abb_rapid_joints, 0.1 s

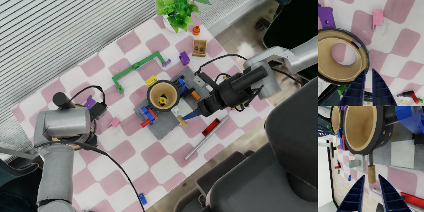R joints -42 -61 73 -121 -46 25 -12, 272 -5 107, 22 69 -69, 4 -71 -70, 28. L joints -63 65 -70 -79 83 71 132, 417 316 100, 0 0 -100, -95 -33 0, 12. Camera 153 208 1120, 20 -15 -97, -59 -81 0
T_ROB_R: MoveAbsJ [-41.7,-61.4,73.3,-121.2,-46.3,25.0,-12.4], vmax, fine, tool0;
T_ROB_R: g_MoveTo 28.5;
T_ROB_L: MoveAbsJ [-63.4,64.9,-69.9,-79.1,82.8,70.7,131.6], vmax, fine, tool0;
T_ROB_L: g_MoveTo 12.2;

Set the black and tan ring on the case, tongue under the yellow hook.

T_ROB_R: g_MoveTo 29.1;
T_ROB_L: MoveAbsJ [-63.3,64.6,-69.9,-77.8,83.0,70.5,132.2], vmax, fine, tool0;
T_ROB_L: g_MoveTo 10.9;
